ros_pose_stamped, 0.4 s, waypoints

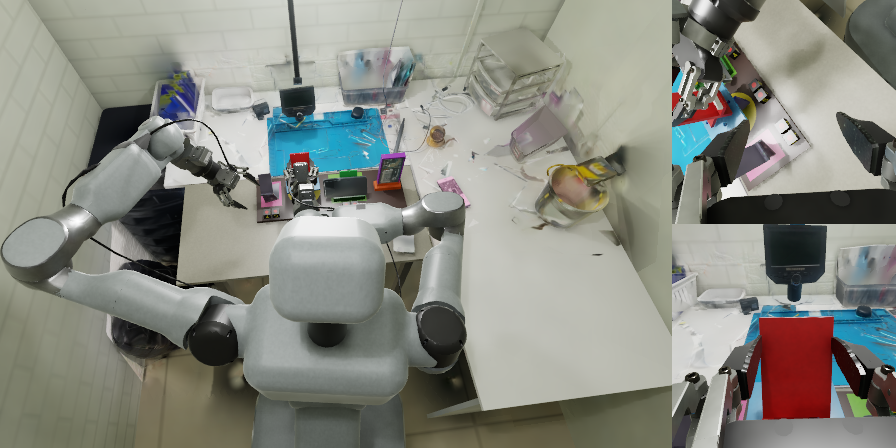R 597 122 174, 95 16 -26, 16 -99 -1, 62. L 428 245 209, 5 -55 -83, -89 36 -29, 73. Camera -187 -14 1140, 50 1 -87, 4 -100 1
right_pose: {position: {x: 0.5971, y: 0.1222, z: 0.1735}, orientation: {x: -0.791, y: -0.062, z: -0.607, w: 0.052}}
right_gripper: {position: 0.0616}
left_pose: {position: {x: 0.4285, y: 0.2453, z: 0.2089}, orientation: {x: 0.503, y: -0.815, z: 0.257, w: 0.130}}
left_gripper: {position: 0.0734}

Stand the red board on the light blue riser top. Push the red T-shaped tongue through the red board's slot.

right_pose: {position: {x: 0.5973, y: 0.1221, z: 0.1667}, orientation: {x: -0.792, y: -0.062, z: -0.606, w: 0.052}}
right_gripper: {position: 0.0209}
left_pose: {position: {x: 0.4285, y: 0.2453, z: 0.2089}, orientation: {x: 0.504, y: -0.815, z: 0.257, w: 0.130}}
left_gripper: {position: 0.0741}
